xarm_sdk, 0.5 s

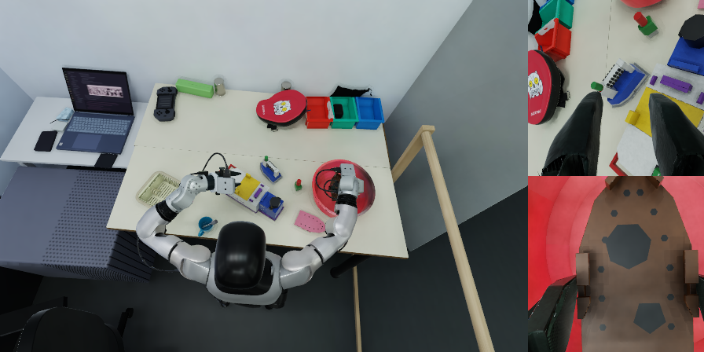R 355 -333 103, 39 3 -92, 2 -100 -2, 69. L 299 54 247, 44 -75 -50, -79 -5 -62, 27. Camera -127 -45 1083, 47 1 -88, 6 -100 2
right.set_servo_cartesian([354.9, -332.7, 102.9, -178.7, -22.7, 0.9])
right.set_gripper_position(718)
left.set_servo_cartesian([299.0, 54.3, 246.8, -129.1, -37.5, -123.4])
left.set_gripper_position(283)

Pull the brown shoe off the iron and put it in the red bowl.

right.set_servo_cartesian([353.2, -340.6, 31.6, -179.8, -22.4, 0.3])
right.set_gripper_position(573)
left.set_servo_cartesian([299.1, 54.1, 246.9, -129.0, -37.6, -123.5])
left.set_gripper_position(291)
